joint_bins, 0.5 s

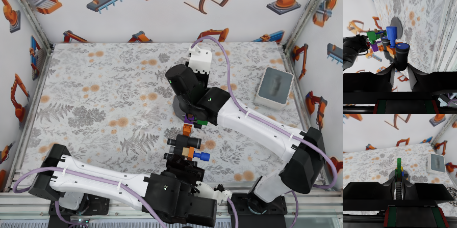R joints 51 87 77 -26 57 31, 350 -92 273, 93 -19 -31, -20 -98 2, 19. L joints -102 97 91 -71 -52 11, 69 -24 235, 73 -30 -62, -61 13 -78, 37. Camera -177 -3 948, 50 -1 -87, 0 -100 1

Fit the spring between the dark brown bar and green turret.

123 129 125 147 132 118 0 128 128 128 128 128 127 0
